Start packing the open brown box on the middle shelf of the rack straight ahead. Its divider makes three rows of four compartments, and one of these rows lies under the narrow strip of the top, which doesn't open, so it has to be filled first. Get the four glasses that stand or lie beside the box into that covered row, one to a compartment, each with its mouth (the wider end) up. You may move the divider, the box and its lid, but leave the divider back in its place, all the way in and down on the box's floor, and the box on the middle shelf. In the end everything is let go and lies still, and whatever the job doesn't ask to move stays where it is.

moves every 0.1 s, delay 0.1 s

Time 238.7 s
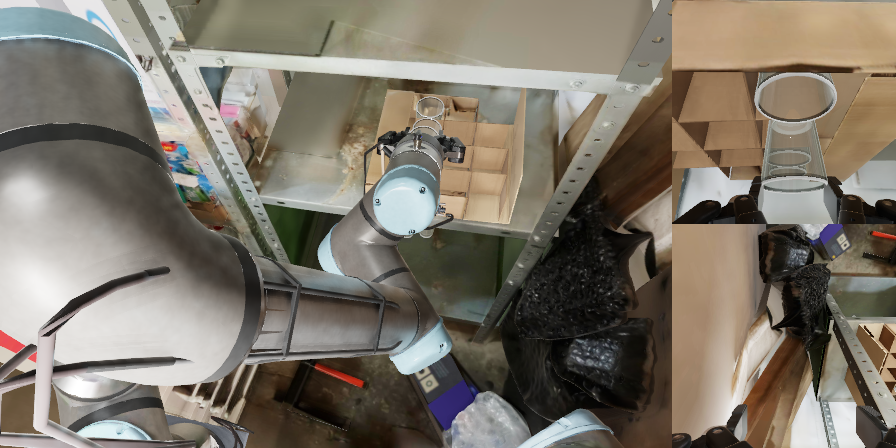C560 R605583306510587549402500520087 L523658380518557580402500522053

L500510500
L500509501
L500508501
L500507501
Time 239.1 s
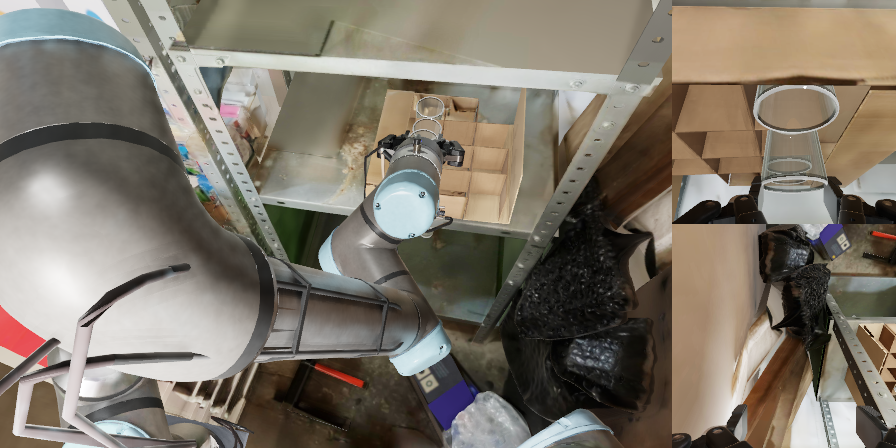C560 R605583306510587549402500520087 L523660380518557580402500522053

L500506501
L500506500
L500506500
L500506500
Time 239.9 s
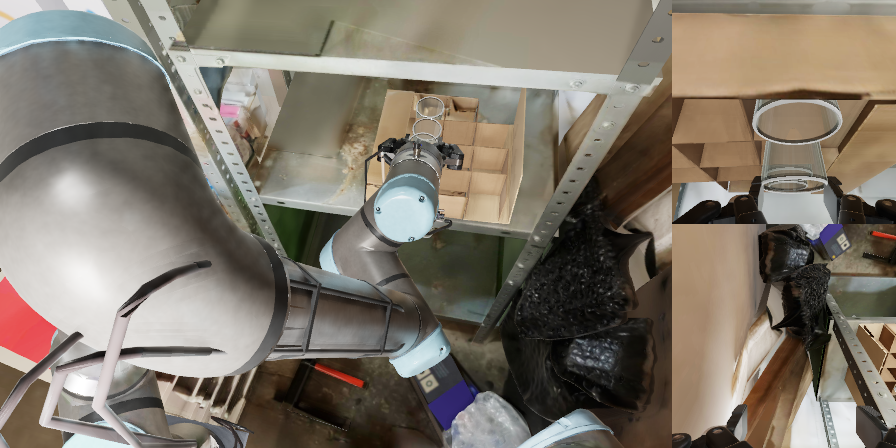C560 R605583306510587549402500520087 L523662380518557580402500522053

L500505501
L500505501
L500506501
L500505501
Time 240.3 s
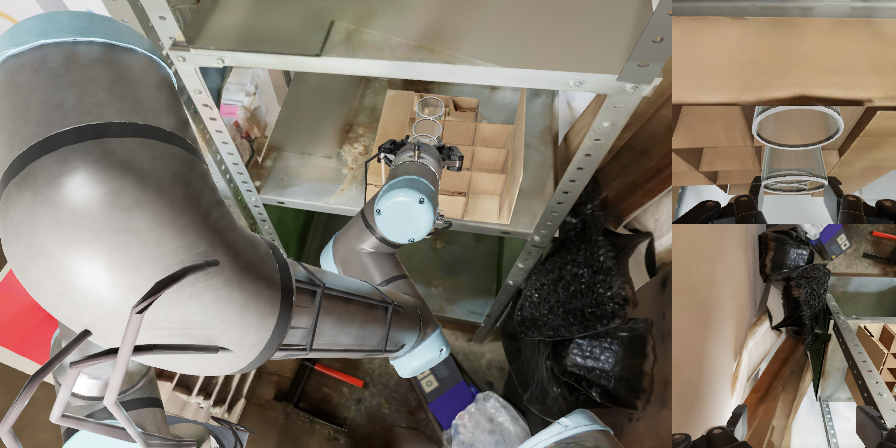C560 R605583306510587549402500520087 L523663380518557580402500522053

L500504500500501500514
L500503500500501500512
L500502500500501500512
L499502501500500501512
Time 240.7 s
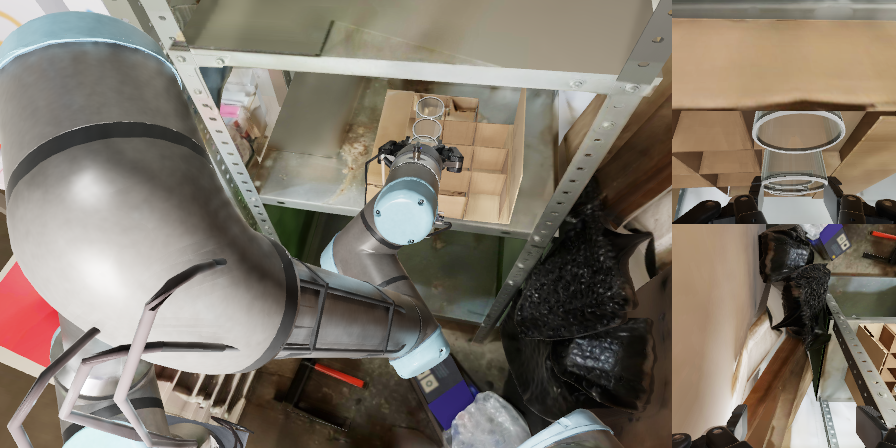C560 R605583306510587549402500520087 L523663380518557580403500522054

L499502501500500501511
L499502501
L499502501
hold
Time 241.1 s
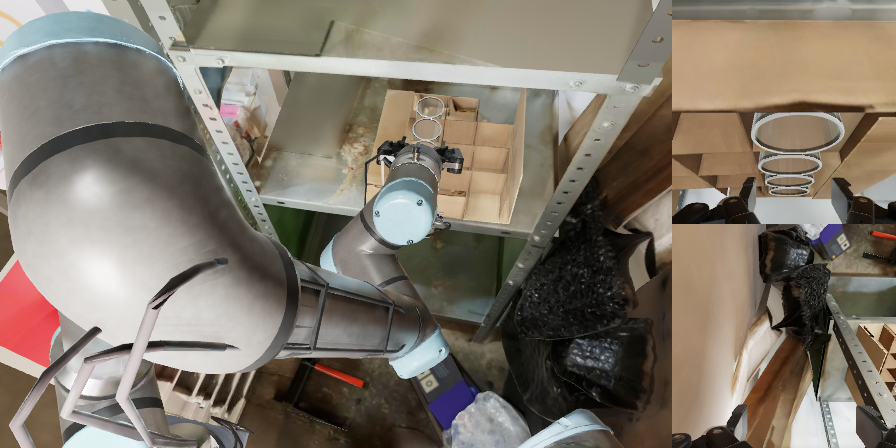C560 R605583306510587549402500520087 L523664380518557580403500522065

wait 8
L500494498
L500489496
L503485495500505499465
L506482494500510499465
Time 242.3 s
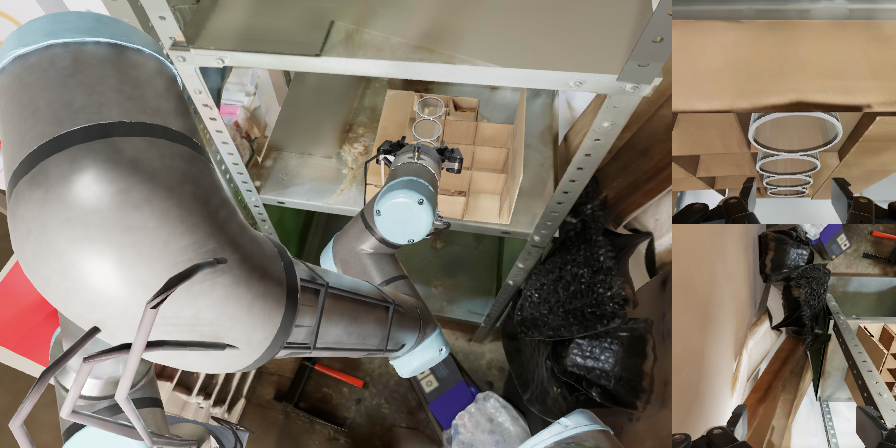C560 R605583306510587549402500520087 L523663380518557580403499522065

L511486495500517499465
L515490497500523499490
L518495498500527500478
L520498499500530500493
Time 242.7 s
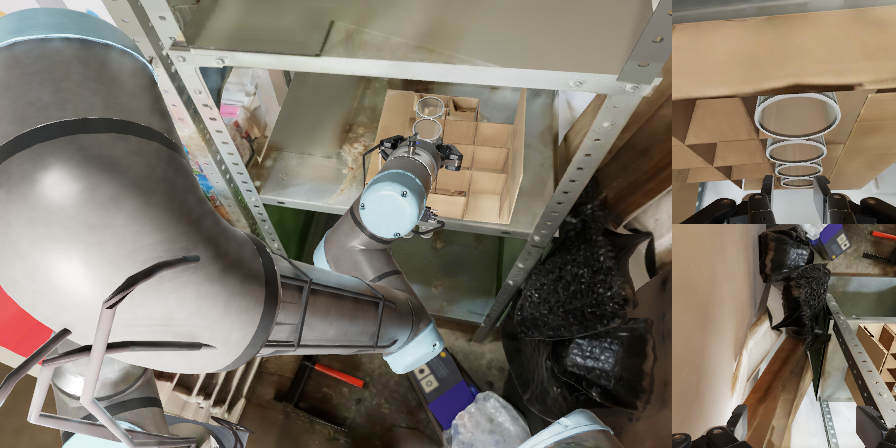C560 R605583306510587549402500520087 L525660379530557576407500536030

L521501499500531500500
L521501500501532500500
L521502500501532499500
L521502500501532499500
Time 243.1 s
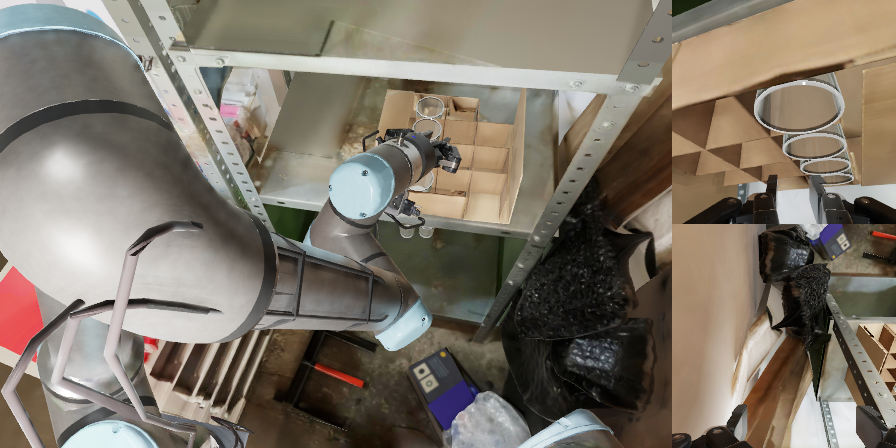C560 R605583306510587549402500520087 L530660379548558566419500559030

L521502499501532499500
L521502499500532499500
L521502499500532499500
L521502499500533500500
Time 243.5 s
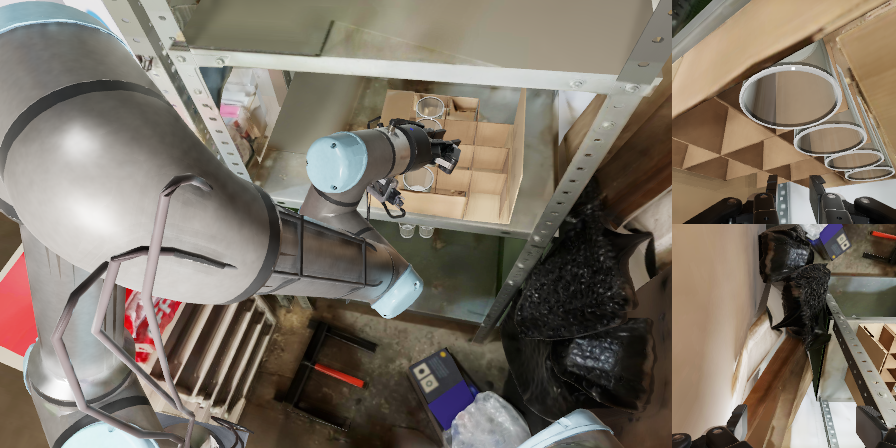C560 R605583306510587549402500520087 L536661379564557551438500578030

L521502499500533500500
L520502499500532500500
L515501499500525499500
L514501499500523499500
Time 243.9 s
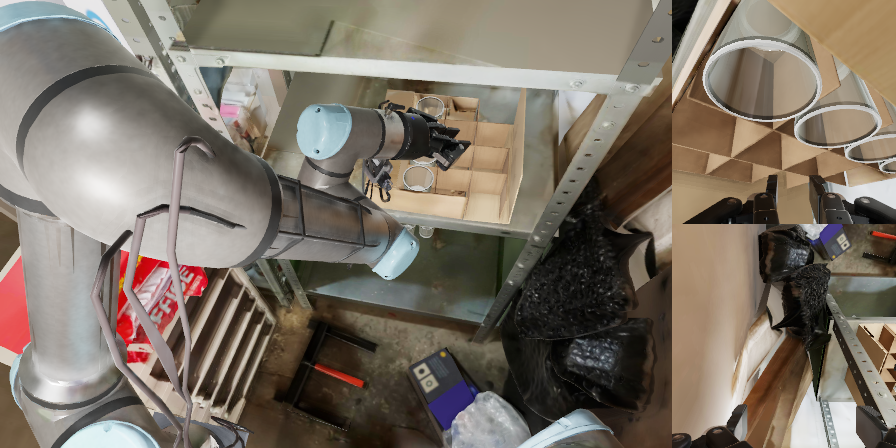C560 R605583306510587549402500520087 L541662379576557532461500592030

L513502499500521499500
L512502499500520499500
L512502499500519500500
L511502499500519500500
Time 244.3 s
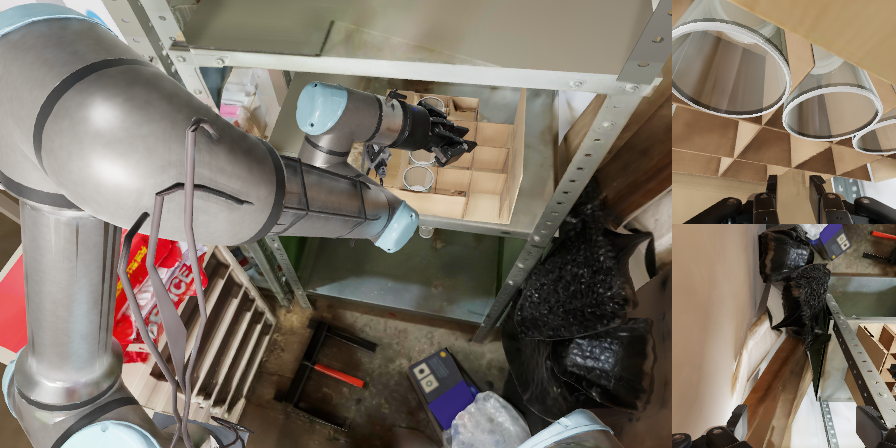C560 R605583306510587549402500520087 L544662379580557518478500597030

L511502500500518500500
L510501500500516500500
L509501500500515500500
L508501499500513500500
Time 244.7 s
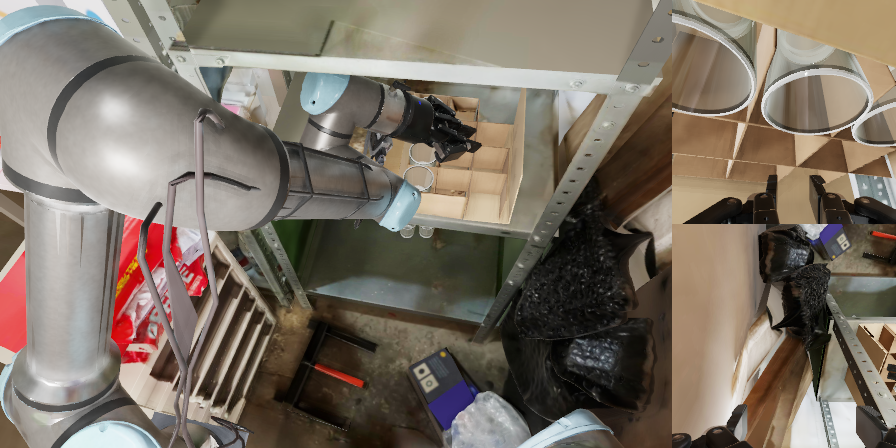C560 R605583306510587549402500520087 L546662379582557507492500600030

L507501499500512500500
L507501499500511499500
L506501499500511499500
L506501500500510499500
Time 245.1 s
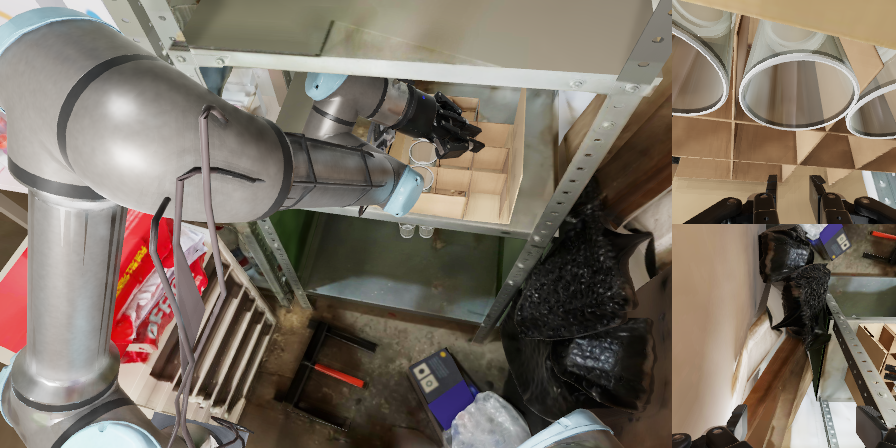C560 R605583306510587549402500520087 L548663379582557498502500600030

L505501500500508500500
L504501500500507500500
L504501500500507500500
L504501499500507500500
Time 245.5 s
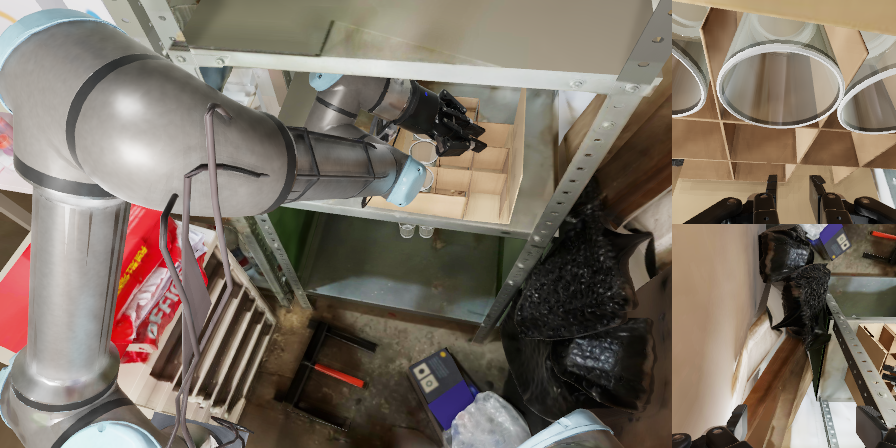C560 R605583306510587549402500520087 L549663379582557493508500600030

L504501499500507500500
L504501499500507500500
L504501500500506500500
L504501500500506500500
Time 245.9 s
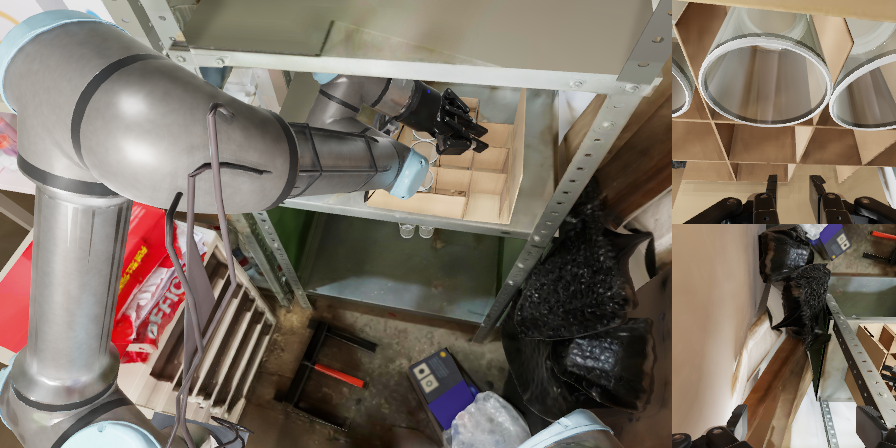C560 R605583306510587549402500520087 L550663379581557488514500599030

L504501500500506500500
L504500500500507500500
L504500499500506500500
L503500499500505500500
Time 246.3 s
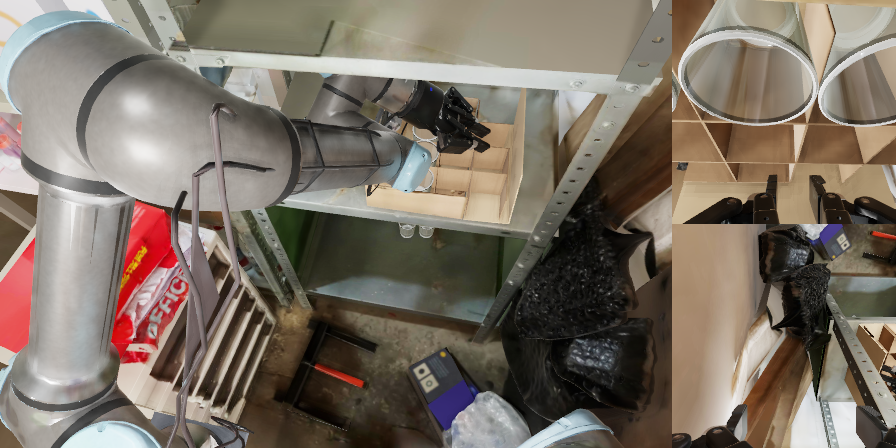C560 R605583306510587549402500520087 L551663379581557485519500598030

L502500499500503500500
hold
hold
hold
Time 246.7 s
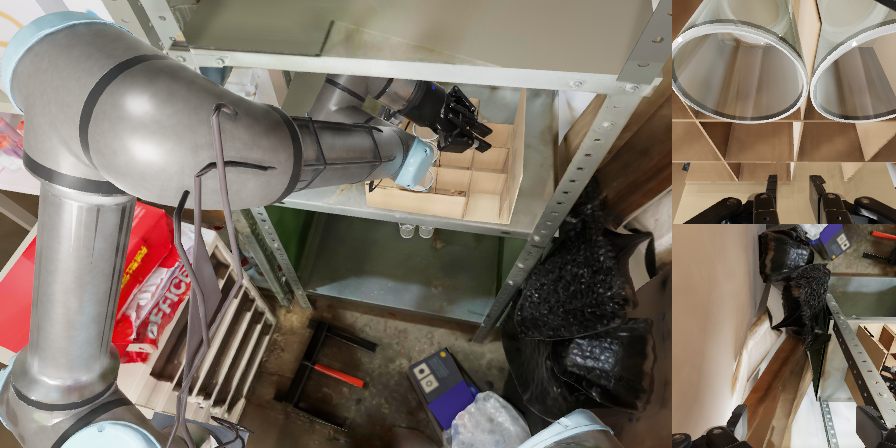C560 R605583306510587549402500520087 L552663379580557482522500598030

hold
L502503500
L504506499500500502500
L505508499
L506509499501500503500
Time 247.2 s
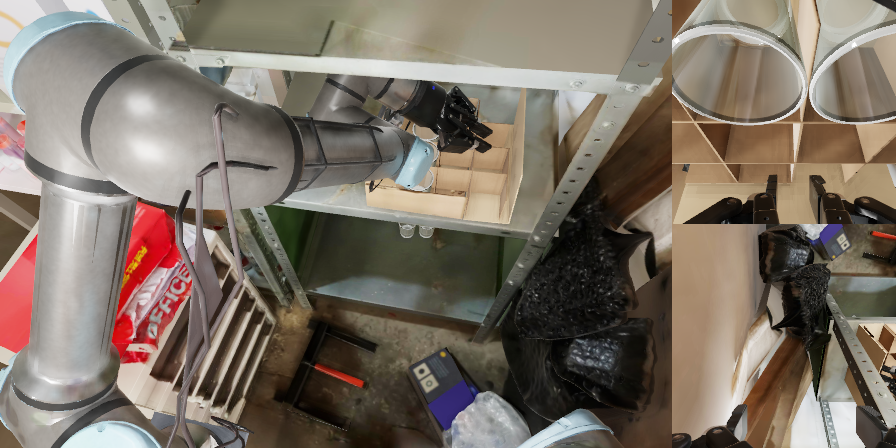C560 R605583306510587549402500520087 L552664379580557482522500598030

L507509498501501504500
L507509498501501504500
L506508498501501503500
L506508499
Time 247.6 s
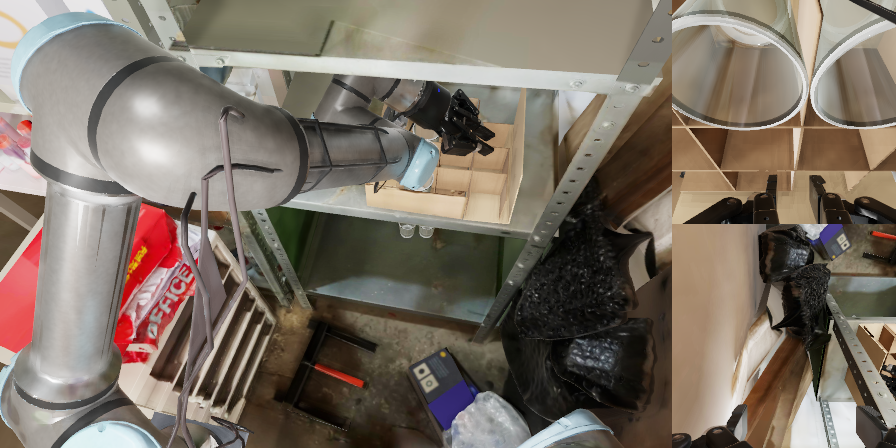C560 R605583306510587549402500520087 L554666379578560482523500597030

L505507499501500502500
L505506499
L504506499500500503500
L504505499
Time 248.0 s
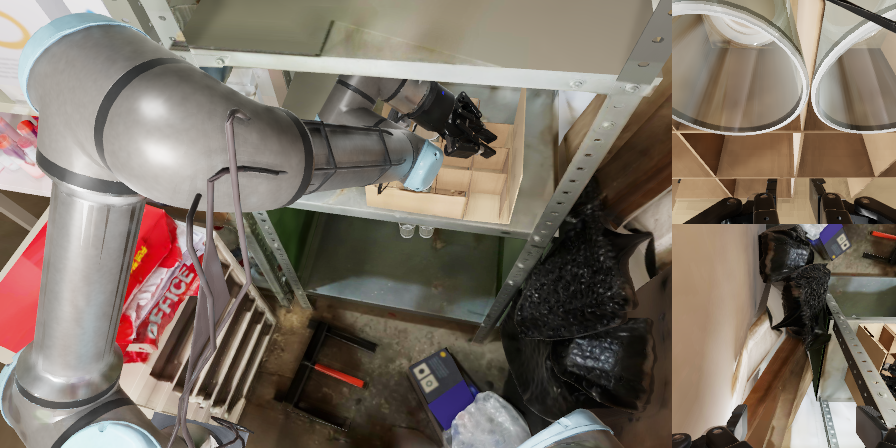C560 R605583306510587549402500520087 L555668378577561482523500597030

L504505499
L503504499
L503504499
L503504499501500501500
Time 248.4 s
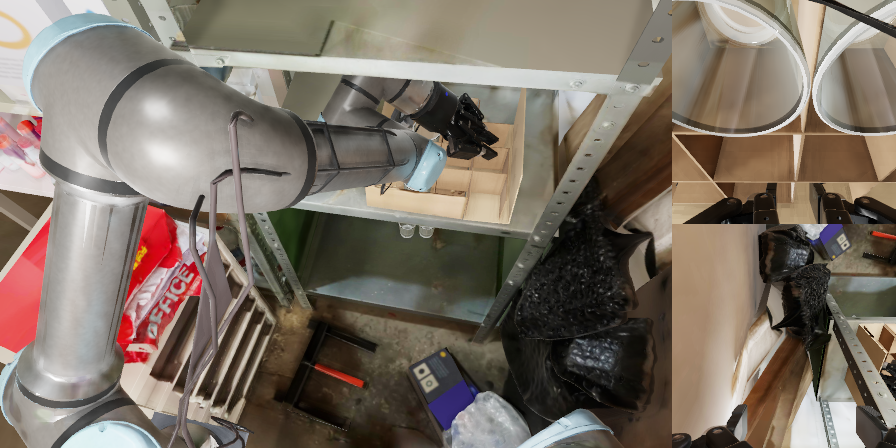C560 R605583306510587549402500520087 L555669378576562482523501597030

L503504499
L503503499501500502500
L503503499
L503503499
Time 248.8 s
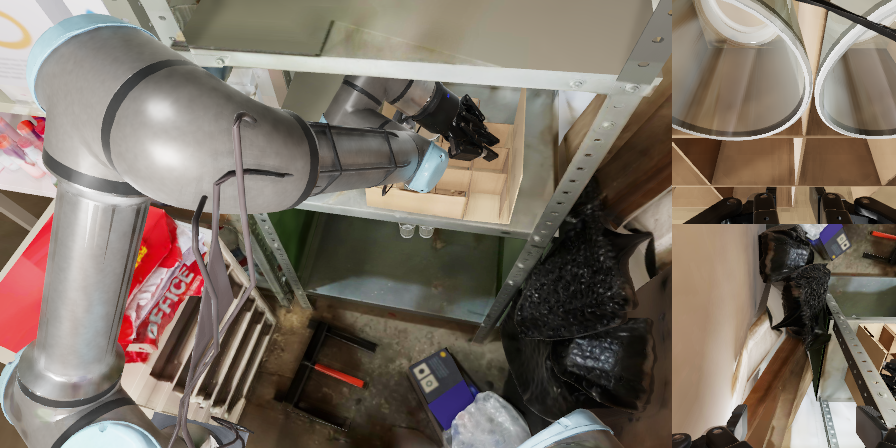C560 R605583306510587549402500520087 L556670378575563482523500597030

L503503499
L503503499500500502500
L503504499
L502503499
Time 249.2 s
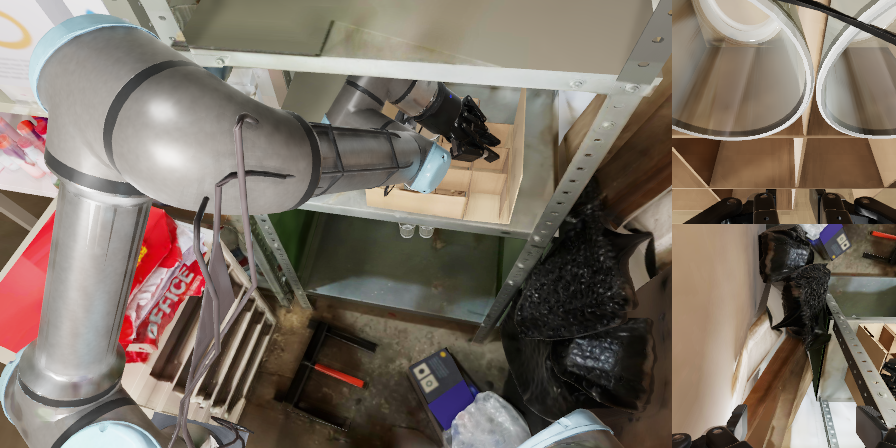C560 R605583306510587549402500520087 L556670378575564482523500597030

L502502499500500501470
L501501500500500501470
L501501500500500500470
hold
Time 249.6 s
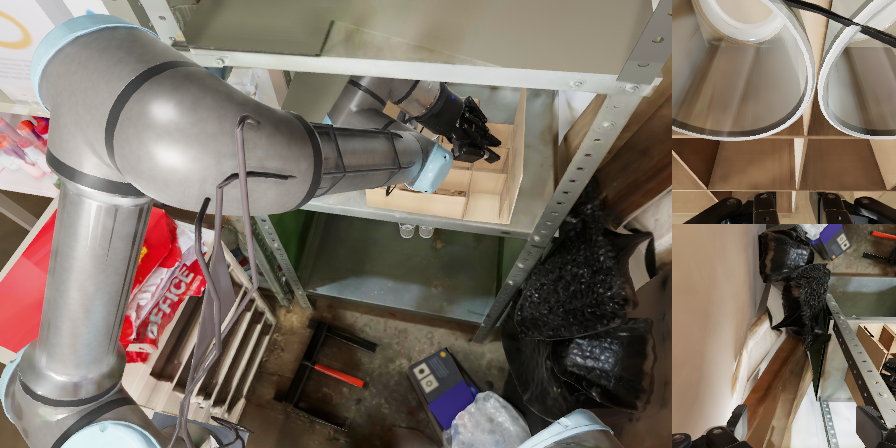C560 R605583306510587549402500520087 L557671378574565482523501597017

L501501500501500500483
hold
hold
hold
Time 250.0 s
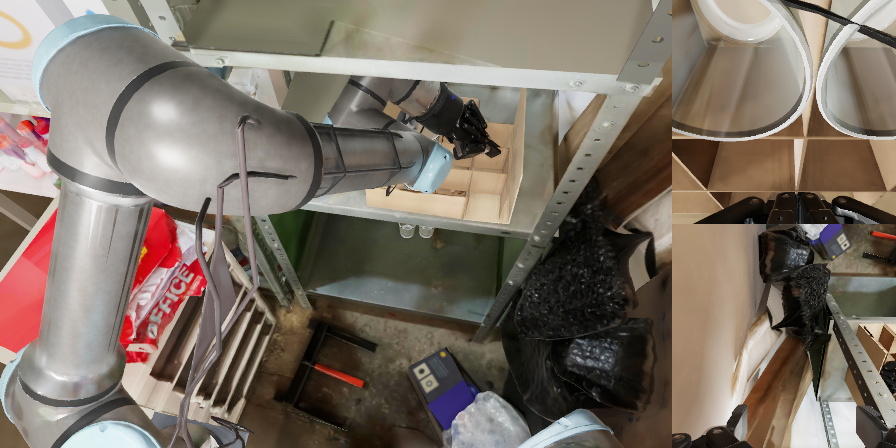C560 R605583306510587549402500520087 L557671378574565482523500597003

hold
hold
hold
hold
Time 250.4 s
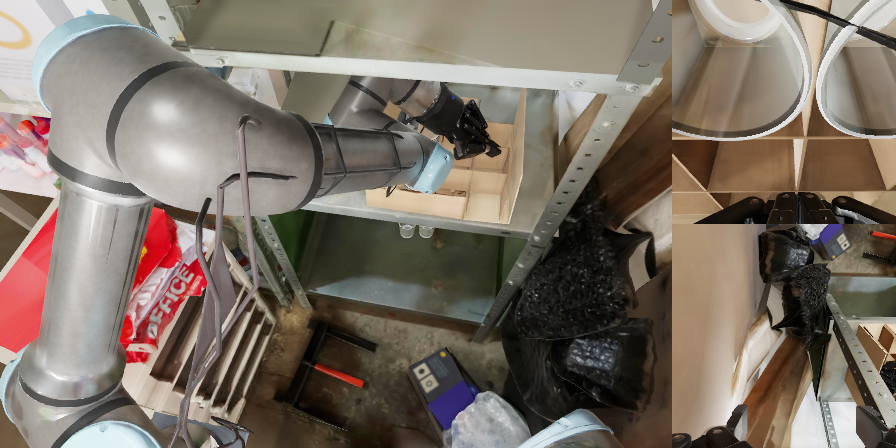C560 R605583306510587549402500520087 L557671378574565483523500597003

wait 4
L494500500499500501497
L488499501500501503497
L483500502500501503497
L479500504500500504497
L482500504
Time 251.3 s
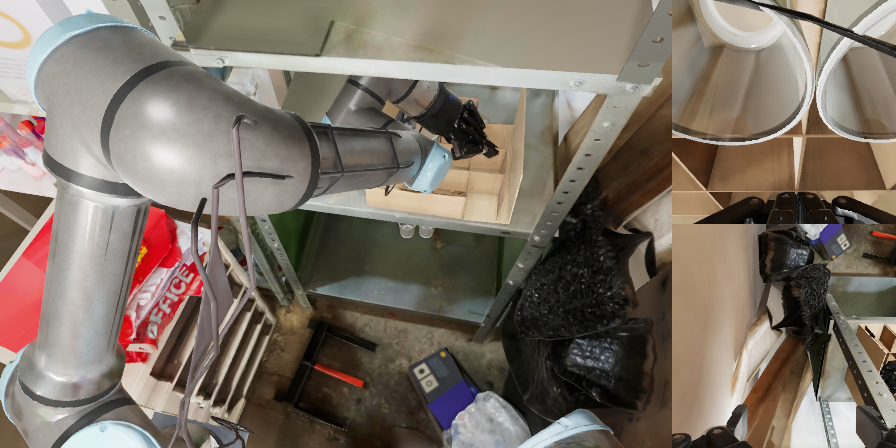C560 R605583306510587549402500520087 L555671378573566482524500597003

L482500505
L483500505500500502497
L485500504
L485500504500500503497
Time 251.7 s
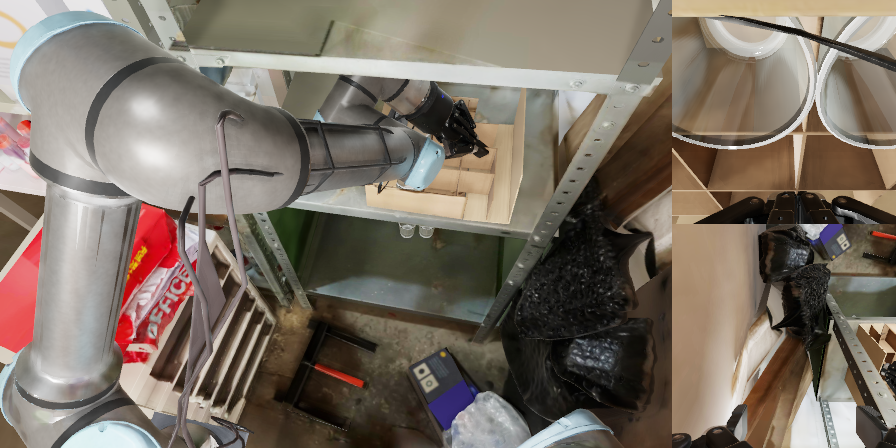C560 R605583306510587549402500520087 L551672379572568482524500597003

L486500504501500503497
L486500504501500503497
L487500504501500503497
L487500504501500503497
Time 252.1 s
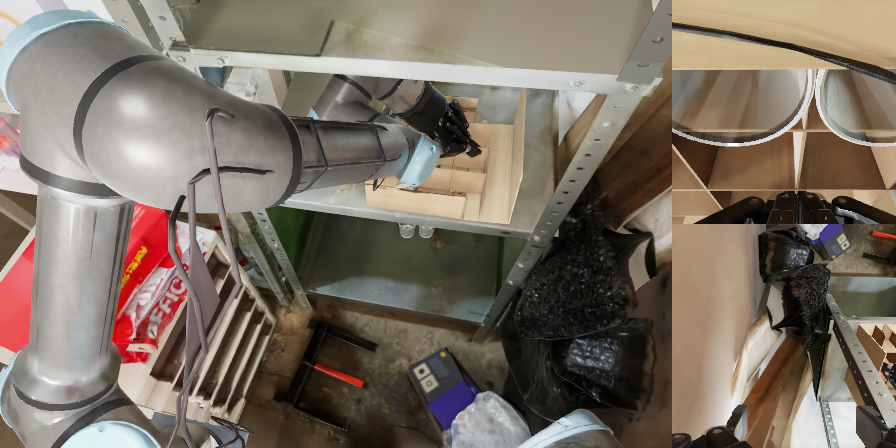C560 R605583306510587549402500520087 L548672380570569483524500597003

L488500503500500503497
L491500503
L492500503
L492499502500499502497
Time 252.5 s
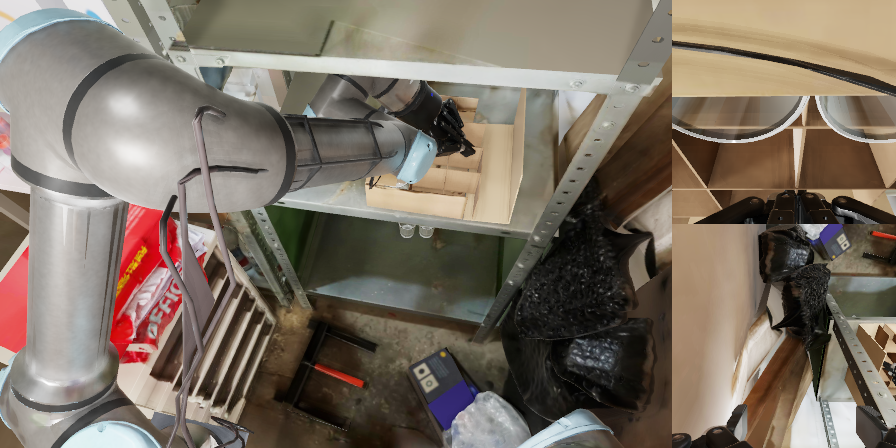C560 R605583306510587549402500520087 L545672380568571483524500597003

L492499503
L493499502
L493499502
L494499502500500501497
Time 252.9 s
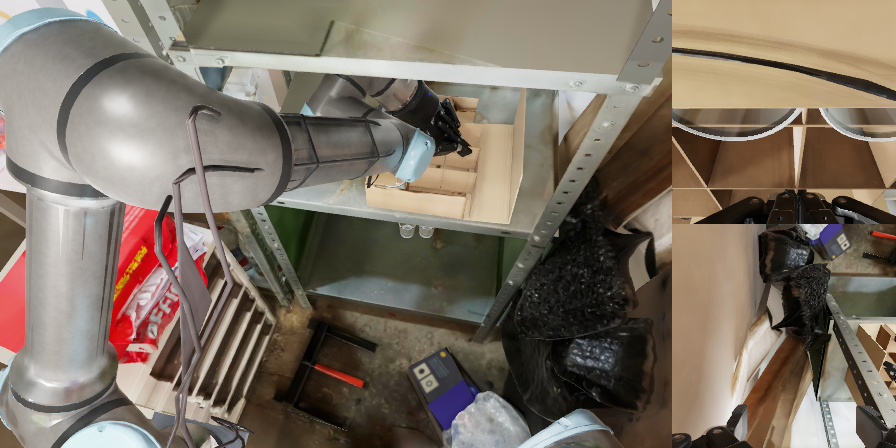C560 R605583306510587549402500520087 L544672381568572483524500597003

L494499502
L494499502
L495499502500500501497
L495499502
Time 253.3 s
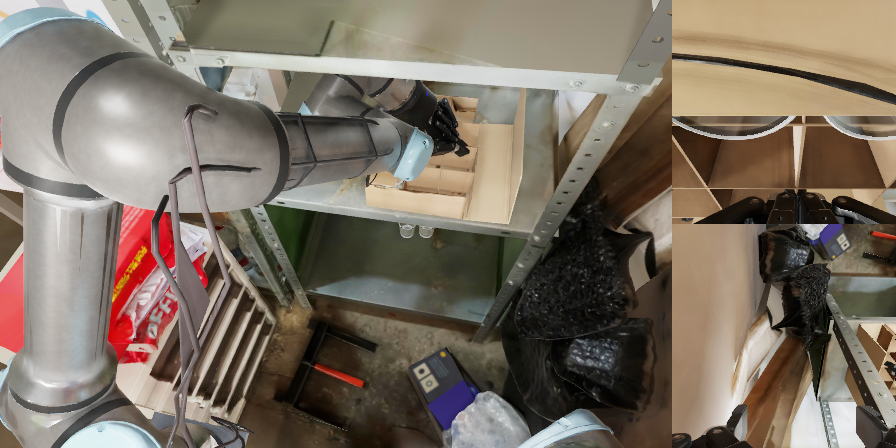C560 R605583306510587549402500520087 L543672381567572483524500597003

L495499502
L495499502
L494499502
L495499502
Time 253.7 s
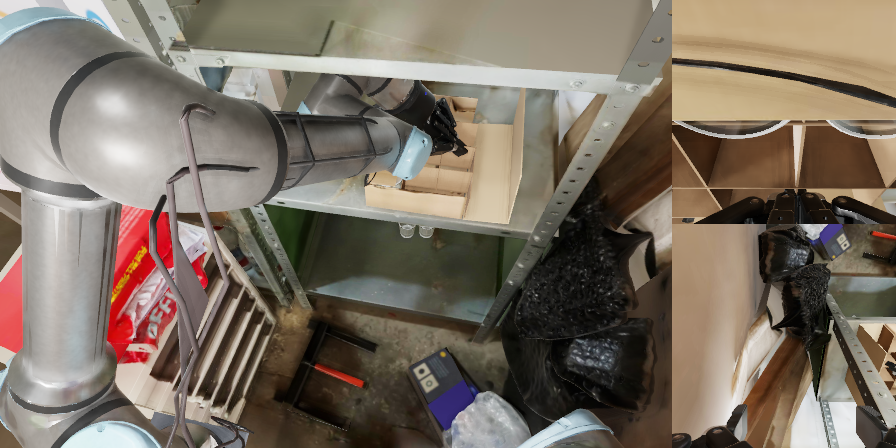C560 R605583306510587549402500520087 L542672381567573483524500597003

L495499502
L496499502500499498497
L496499501499499497497
L496500501499500496497
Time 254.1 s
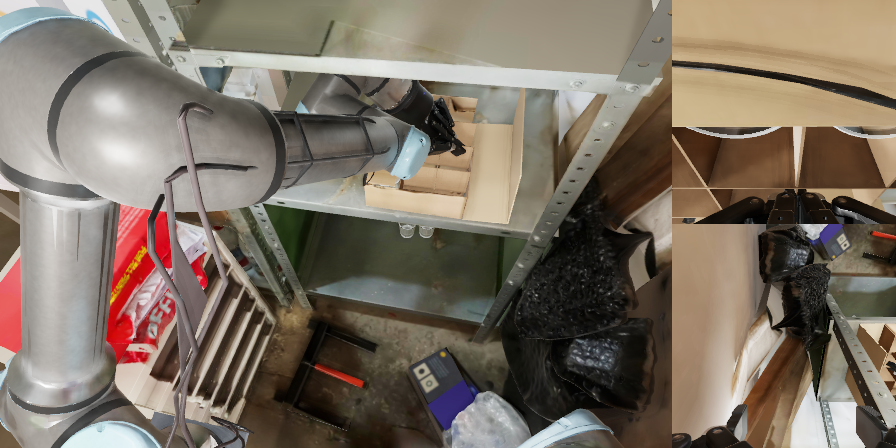C560 R605583306510587549402500520087 L541672381567572483524500597003

L497500501499500497497
L497501501
L498501501
hold
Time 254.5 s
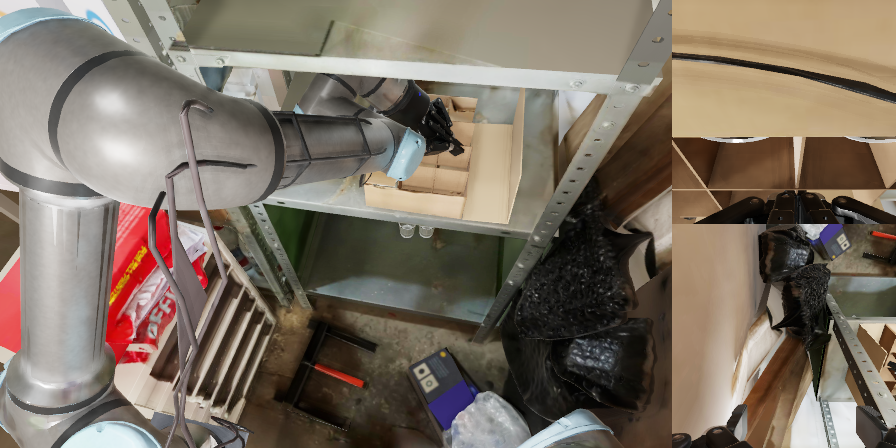C560 R605583306510587549402500520087 L541672381569571483524500597003

hold
hold
hold
hold
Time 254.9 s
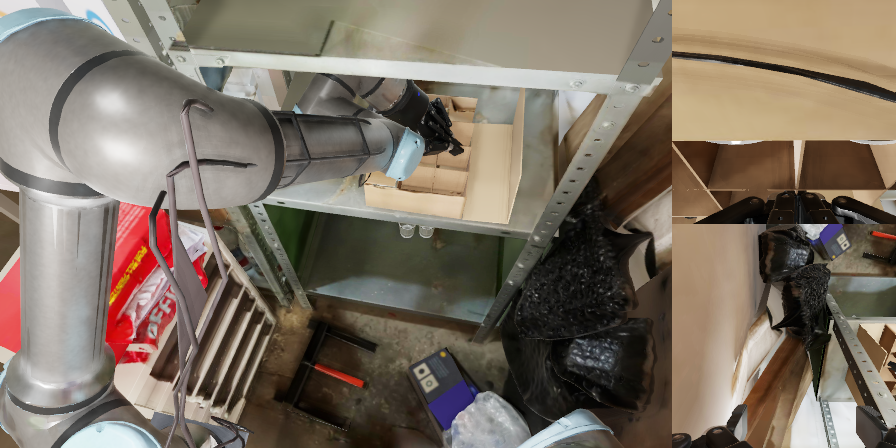C560 R605583306510587549402500520087 L541672382569570483524500597003

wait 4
L501500500
hold
L502500500
L502500499
L503500499
L503500499
L503500499
L502500499
L502500499
L502500499
L502500499
L502500499
L501500499
L501500499
L501500498
L501500498
hold
L501500499
L502500498
L502500498
L502500498
L502500498
L502500498
L502500498
L502500499
L502500499
L502500499
L502500499
L502500498
L501500498
L501500498
hold
hold
L501500499500500500523
L501500499500500500523
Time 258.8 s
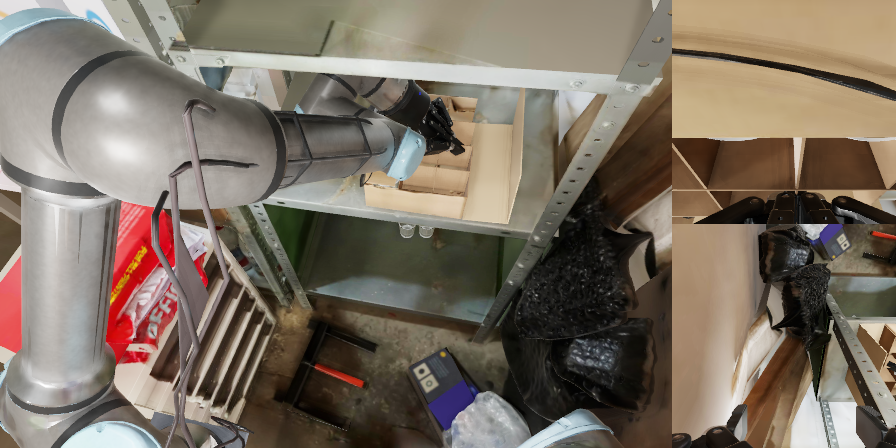C560 R605583306510587549402500520087 L541672382569570483524500597003

L501500499500500500523
L501500499500500500523
L501499499500500500512
hold
